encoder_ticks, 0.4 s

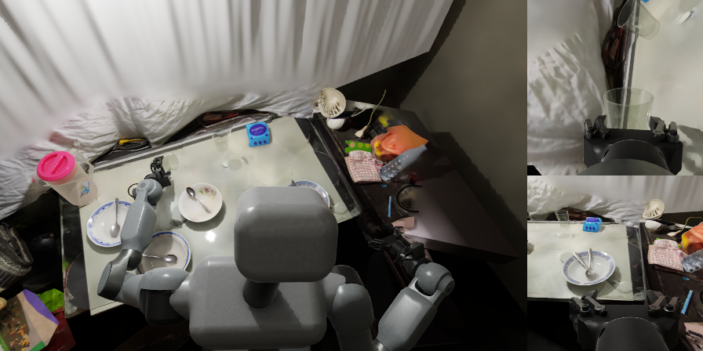R joints 84 -74 -85 117 3 -29 -79, 298 -455 227, 76 29 -58, 37 -93 2, 89. L joints 42 -50 -13 -76 34 12 26, 673 415 125, 84 -1 -54, -51 -32 -80, 71. Camera -142 9 1372, 51 -3 -86, -2 -100 3
3005,1204,1082,3378,2083,1718,1147,89,2529,1485,1899,1185,2432,2187,2345,71

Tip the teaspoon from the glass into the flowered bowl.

3005,1204,1082,3378,2083,1718,1147,89,2534,1324,1634,1350,2176,2074,2384,31
